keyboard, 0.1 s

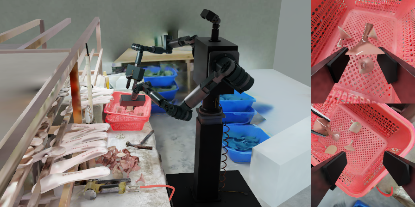R -175 671 2158, -28 94 -21, -62 0 79, 64. L -172 756 1985, -23 69 68, 97 9 24, 47. Camera 882, 0 34 94, 100 0 0

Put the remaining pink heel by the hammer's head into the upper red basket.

L> x4
